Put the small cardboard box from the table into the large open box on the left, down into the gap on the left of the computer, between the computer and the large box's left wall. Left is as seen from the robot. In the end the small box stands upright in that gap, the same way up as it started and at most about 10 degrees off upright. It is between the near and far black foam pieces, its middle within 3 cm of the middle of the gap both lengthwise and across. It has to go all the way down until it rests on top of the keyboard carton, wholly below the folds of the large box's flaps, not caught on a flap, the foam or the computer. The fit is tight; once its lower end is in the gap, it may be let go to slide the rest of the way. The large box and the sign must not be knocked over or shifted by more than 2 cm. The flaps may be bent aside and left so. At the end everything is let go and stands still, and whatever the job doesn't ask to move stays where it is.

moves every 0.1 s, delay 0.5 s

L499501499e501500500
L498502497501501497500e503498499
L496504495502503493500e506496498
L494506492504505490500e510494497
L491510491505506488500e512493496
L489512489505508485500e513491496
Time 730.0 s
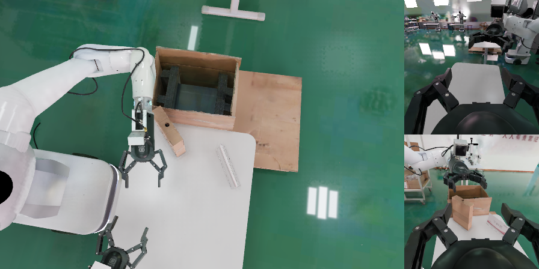C576 R449735239533512594594491468095e366735145 L455738258502509400400500498095e403738369

L487514489506510482500e515488495
L487516489507511480500e517486494
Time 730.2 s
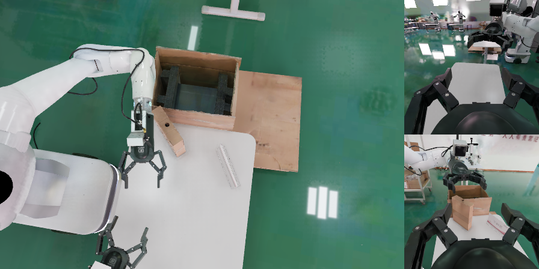C576 R449735239533512594594491468095e366735145 L454739256500511401400507501095e405738369

L486519491508512478500e517484494
L485522493509514476500e518482494
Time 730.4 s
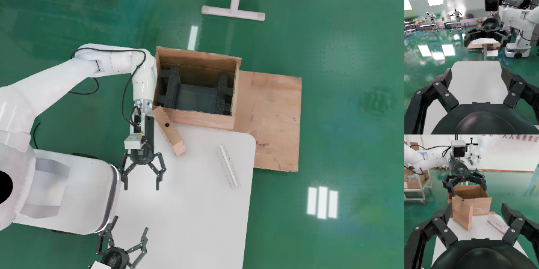C576 R449735239533512594594491468095e366735145 L452741255497514401401514504095e406736368

L487523497509516475500e519479494
L489525501509517474500e519476493
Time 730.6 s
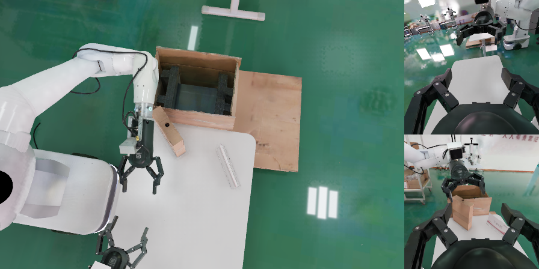C576 R449735239533512594594491468095e366735145 L450744253493519402404526512095e409734368

L492527506510518473500e516474495
L494528512511519472500e515472495
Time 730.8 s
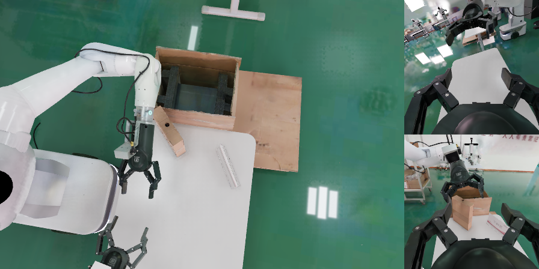C576 R449735239533512594594491468095e366735145 L447748251488526404411540522095e412731367

L498528517511520472500e513470495
L501528524511521472500e511469496
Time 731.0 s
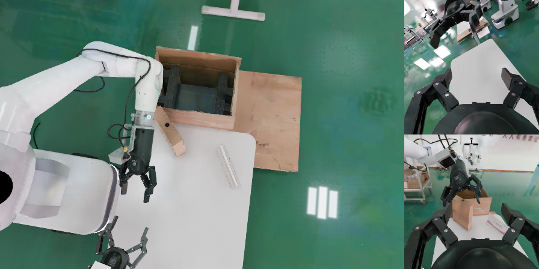C576 R449735239533512594594491468095e366735145 L444753250483535408423554535095e416727366

L505527530512521473500e509467496
L509525535512522474500e507466496
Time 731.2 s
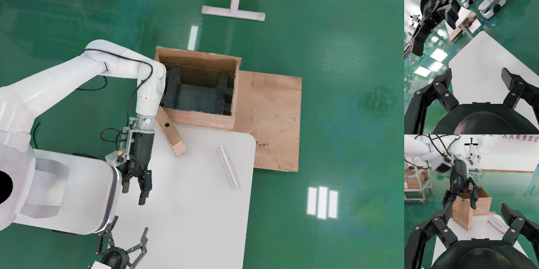C576 R449735239533512594594491468095e366735145 L442758251479545413440564548095e420722364

L514521540513522475500e506465495
L517518545514522477500e503465496
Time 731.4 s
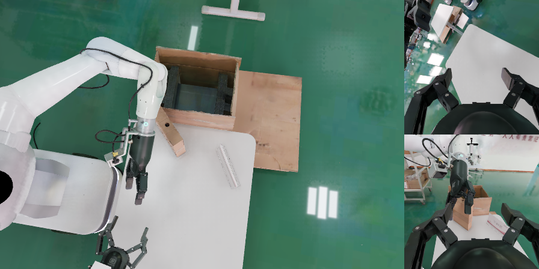C576 R449735239533512594594491468095e366735145 L441766256477559423469571563095e423714363

L519514549514522479500e501465497
L520510552514521481500e498466498
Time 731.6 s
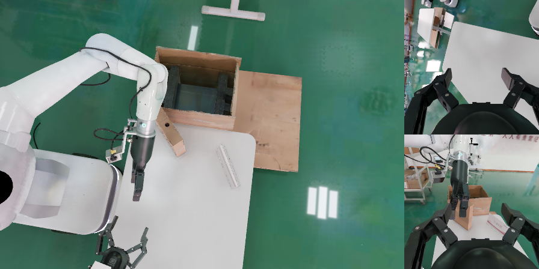C576 R449735239533512594594491468095e366735145 L442771262478570432493569572095e425708362

L521505554514520482500e495467499
L521501554514518484500e493469500
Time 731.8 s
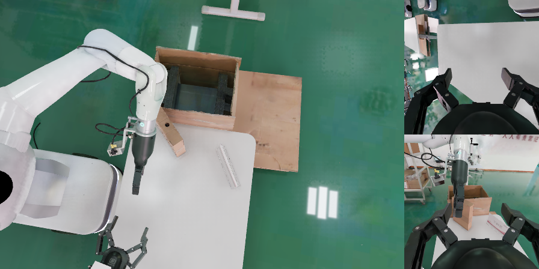C576 R449735239533512594594491468095e366735145 L444775268480577439511563577095e425702362

L520497554513517487500e492471499
L518494552513516489500e492473499
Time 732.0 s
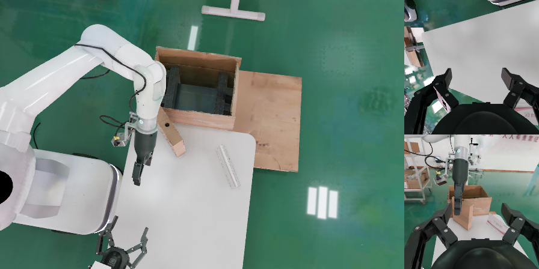C576 R449735239533512594594491468095e366735145 L447778278484586451534552579095e426695361

L517492549513514490500e491476499
L514490545511513491500e490478500
